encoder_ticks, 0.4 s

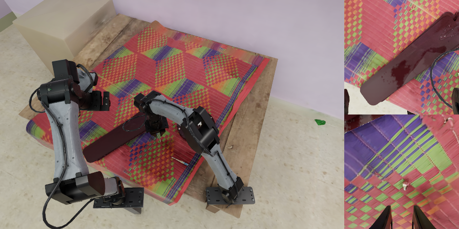R joints 47 130 109 -75 -4 33, 277 72 62, -11 -2 -99, 23 -97 0, 22. L joints 13 78 99 -83 6 12, 281 286 325, 48 1 -88, -1 -100 -1, 98. Camera -149 -10 923, 53 1 -85, -1 -100 -2
2580,3522,3288,1195,2004,2426,22,2197,2932,3175,1103,2115,2189,98

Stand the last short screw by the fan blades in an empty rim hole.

2567,3557,3282,1206,1980,2437,22,2197,2932,3175,1103,2115,2189,98
